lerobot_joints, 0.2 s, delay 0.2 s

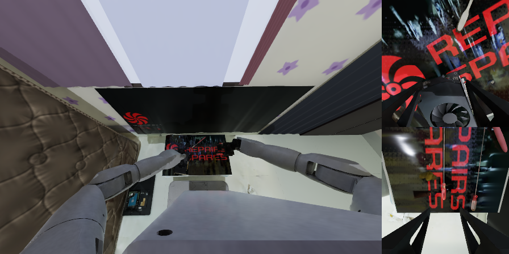R joints -36 -47 88 78 -5 -21 35, 417 -232 92, 0 20 -98, 100 2 0, 62. L joints 24 34 -80 -75 69 34 -26, 397 125 38, 19 -8 -98, -47 -88 -2, 89. Torso joints -499. Base. Camera 159 62 1027, 47 0 -88, 0 -100 0
{"right_j1.pos": -36.0, "right_j2.pos": -47.0, "right_j3.pos": 88.1, "right_j4.pos": 77.7, "right_j5.pos": -5.2, "right_j6.pos": -20.9, "right_j7.pos": 35.0, "right_grip.pos": 69, "left_j1.pos": 24.1, "left_j2.pos": 34.3, "left_j3.pos": -79.9, "left_j4.pos": -75.0, "left_j5.pos": 69.4, "left_j6.pos": 34.5, "left_j7.pos": -25.7, "left_grip.pos": 99, "t1.pos": -498.9, "forward.pos": 0.0, "left.pos": 0.0, "turn_left.pos": 0.0}

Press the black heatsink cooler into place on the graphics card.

{"right_j1.pos": -36.0, "right_j2.pos": -47.0, "right_j3.pos": 88.1, "right_j4.pos": 77.7, "right_j5.pos": -5.2, "right_j6.pos": -20.9, "right_j7.pos": 35.0, "right_grip.pos": 70, "left_j1.pos": 25.1, "left_j2.pos": 34.6, "left_j3.pos": -78.3, "left_j4.pos": -79.0, "left_j5.pos": 71.7, "left_j6.pos": 37.7, "left_j7.pos": -28.6, "left_grip.pos": 100, "t1.pos": -498.9, "forward.pos": 0.0, "left.pos": 0.0, "turn_left.pos": 0.0}
